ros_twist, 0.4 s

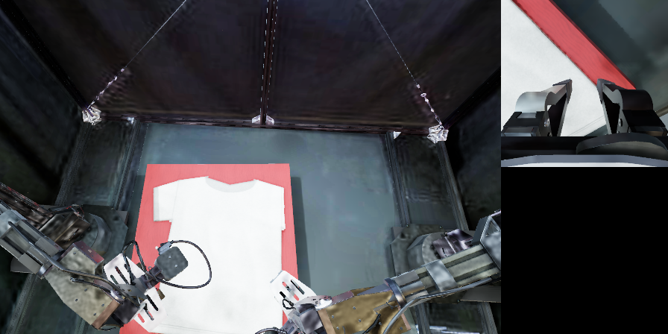R -122 -74 145, 15 15 -98, -68 -71 -21, 29. L -107 240 147, 24 3 -97, 70 68 20, 30. Camera -154 21 848, 45 1 -89, 6 -100 1

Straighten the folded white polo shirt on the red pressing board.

right_twist: {linear: {x: 0.079, y: 0.010, z: -0.009}, angular: {x: -0.27, y: -0.13, z: 0.52}}
right_gripper: {position: 0.034}
left_twist: {linear: {x: 0.099, y: -0.007, z: -0.011}, angular: {x: 0.10, y: 0.35, z: 0.59}}
left_gripper: {position: 0.031}
